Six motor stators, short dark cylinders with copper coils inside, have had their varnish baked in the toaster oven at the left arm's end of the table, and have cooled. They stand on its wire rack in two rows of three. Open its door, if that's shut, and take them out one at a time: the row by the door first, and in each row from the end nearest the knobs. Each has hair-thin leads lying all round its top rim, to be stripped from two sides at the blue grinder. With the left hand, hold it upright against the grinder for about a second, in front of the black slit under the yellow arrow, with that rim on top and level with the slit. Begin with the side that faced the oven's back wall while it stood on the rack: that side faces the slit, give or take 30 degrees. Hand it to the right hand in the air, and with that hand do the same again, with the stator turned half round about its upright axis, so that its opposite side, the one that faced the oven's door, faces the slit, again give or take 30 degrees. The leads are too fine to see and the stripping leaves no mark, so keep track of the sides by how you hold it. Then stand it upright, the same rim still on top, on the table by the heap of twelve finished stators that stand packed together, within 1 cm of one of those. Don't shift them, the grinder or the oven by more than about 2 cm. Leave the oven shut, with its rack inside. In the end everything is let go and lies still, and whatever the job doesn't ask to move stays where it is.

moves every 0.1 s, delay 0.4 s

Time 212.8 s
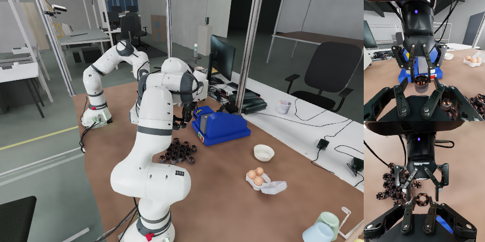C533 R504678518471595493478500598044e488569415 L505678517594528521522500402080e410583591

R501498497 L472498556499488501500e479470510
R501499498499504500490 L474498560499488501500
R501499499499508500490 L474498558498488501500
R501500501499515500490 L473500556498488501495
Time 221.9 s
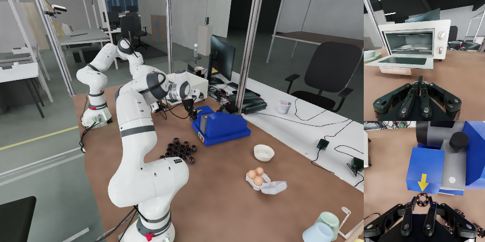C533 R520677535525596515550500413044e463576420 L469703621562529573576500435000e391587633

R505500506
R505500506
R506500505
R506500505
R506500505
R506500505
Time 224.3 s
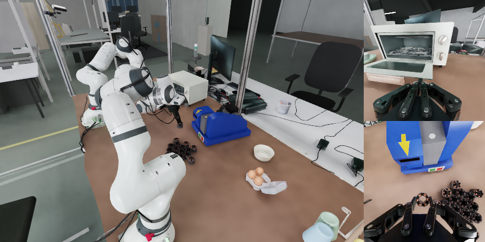C533 R497682521529595507522501402044e449570410 L478699627563529572576498435000e388584634

R461504464500526500490 L512460521
R462505466500525500490 L515465523
R462506466500525501490 L518469524
R474516473500519501490 L519473524
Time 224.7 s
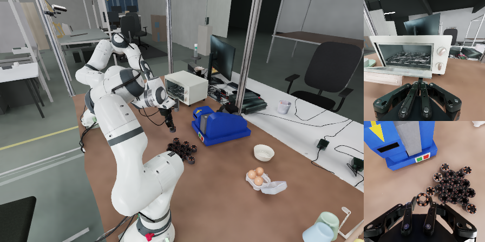C533 R485685512530595499497500400044e442569406 L482688630563529572575498434000e382576632

R486525480500514502490 L519476523
R500531485500509502490 L517480521
R509535490500507501490 L516483520
R511532493501505501490 L514485518
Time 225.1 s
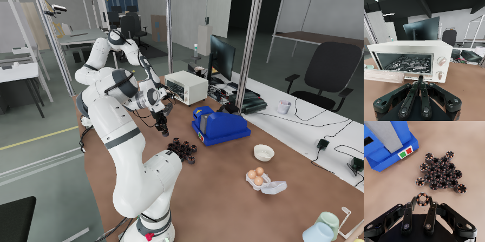C533 R474687505530595493477500403044e438569403 L486681634564528571575499434000e378571631

R510529494502504501490 L513487517
R508524494502503501490 L511489516
R506521493501502501490 L511491515
R503514494 L510494515499499502500
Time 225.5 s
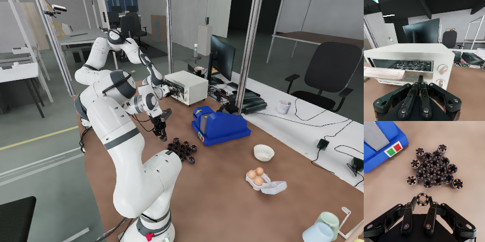C533 R472694499529595489468499405044e436571403 L492677639564528572575499434000e377570631

R501509496 L509495514499499502500e500496496
R500506499501502502490 L509497513498499502500e500497497
R500505499501502502490 L510497512498499502500
R500505499501502502490 L510497511
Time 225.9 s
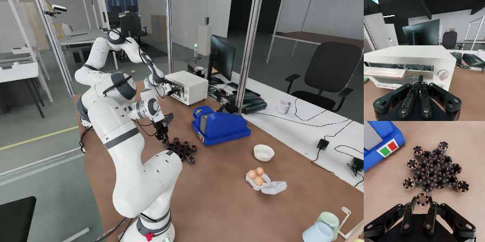C533 R475701498530595489466499406044e435573405 L495674642564527572575499434000e377570631

R501504499 L511497510
R502503499 L511498510
R502501500 L511499509
L509499507
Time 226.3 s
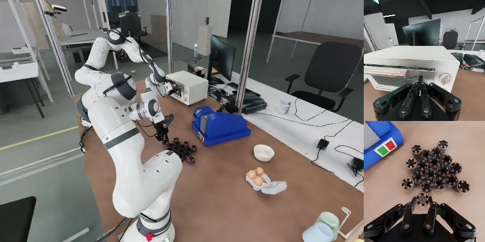C533 R475702497529595489465499406044e435574405 L497674645564527572575499434000e377571631

L508500505
R500498500 L506501504
L506501504
L506501504
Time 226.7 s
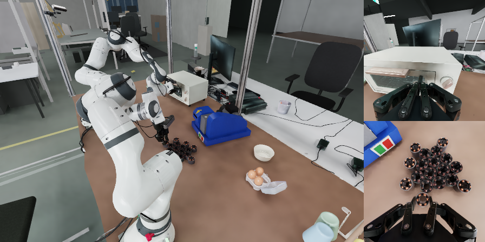C533 R475703497527596489464499407044e435574405 L498673647563527573575499434000e377571631

L506501504
L506501504
L505500504
L505500505
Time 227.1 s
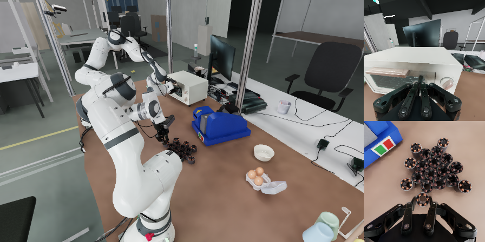C533 R476703497527596489465500406044e435574405 L499673647563527572575499434000e377571631

L505499505
L505499505
L505499505
L505499505
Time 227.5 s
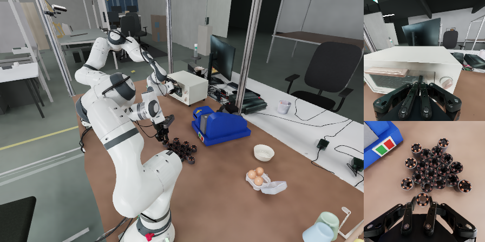C533 R475702498528595489465500406044e434574405 L499673647563528572575500434000e377571631

R501501499 L499499499
R502503499 L493499492
R502506499 L484496484499499501527
R502508500 L475493477499499501527
R502508500 L465488473500499501540
R502507500 L457482474502499500540
R501505500500500501514 L455480480502499500540
R501504501500500501510 L456480485502499499540
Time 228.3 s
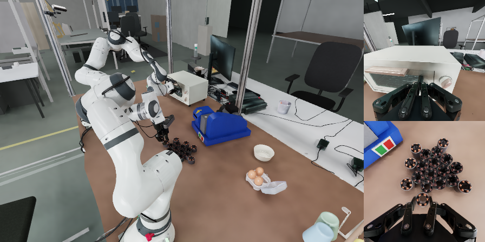C533 R476703497528595489465500406044e434574405 L499674645563530572575499434009e377570630

R501504501500500501510 L464484493502498498533
R501504501500500501505 L471489498502498498520
R501498501 L478493500501498498506
R500491501 L482495501
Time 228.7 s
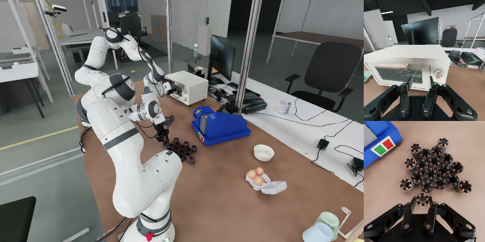C533 R476703497528595489465500406046e434575405 L493671637563531571575500434061e375566627

R499481501 L484495502
R498472501 L484495502500498498500
R496460500 L486495501
R494451498 L490495500
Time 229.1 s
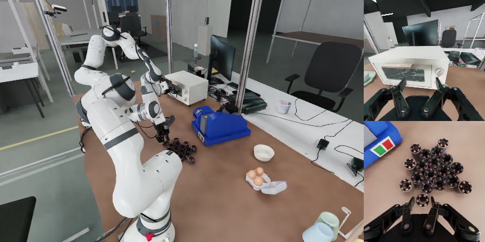C533 R476704497528595489464499407053e434575405 L489669635563530571574501433088e372562624

R494451496 L495496499
R494454494 L499497499
R495456490499499500505 L502499500
R495456486499500499505 L502501500
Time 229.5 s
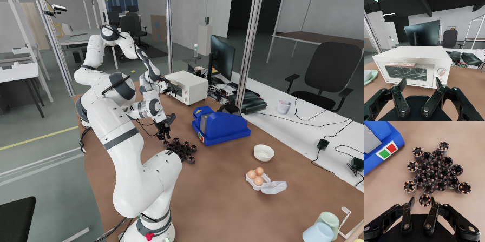C533 R478699498528595490464501407053e435573404 L486669636563530572575500434088e371561623

R493457479499500499515 L502502500
R491461473499501499511 L502502500
R491471474499502500510 L502502500
R491475474500502500512 L502502500
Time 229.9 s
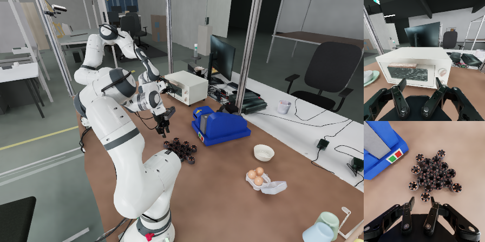C533 R477687499527596490465500406056e437567400 L484668636563529572575500434088e370559621

R493479476500502500512 L502502500
R495480477500502500512 L502502500
R494481479 L502502500
R495484482 L502502500
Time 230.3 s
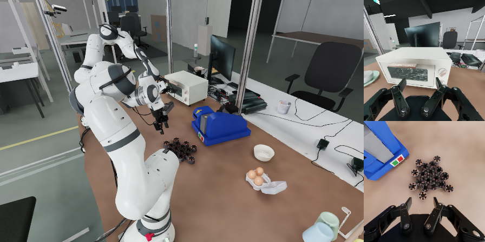C533 R475678495528596490466500406069e439561393 L484667636563529572575500434088e370559621

R495485485499502500507 L502502500
R495486486500502500507 L502502500
R496485487500501500507 L502502500
R496485486 L502502500
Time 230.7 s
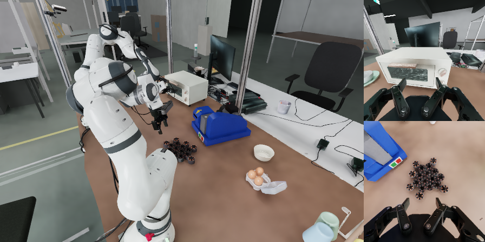C533 R474674491528596490466500406081e440558389 L484667636563529572575500434088e370559621

R495485486 L502502500
R495487488 L502502500
R496489490 L502501500
R497491493
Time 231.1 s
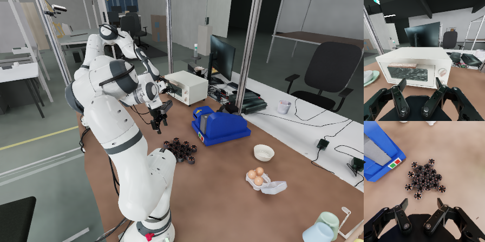C533 R474672488528596490466500406088e442555386 L484668636563529572576500434088e370559621

R498492494
R498492494
R498491495
R497492495
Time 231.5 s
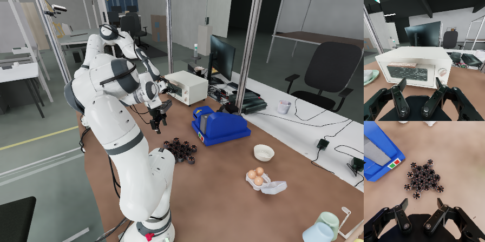C533 R473671487527596490467500406088e443554384 L485668636563529572576499435088e370559622

R497494497
R498496498
hold
hold
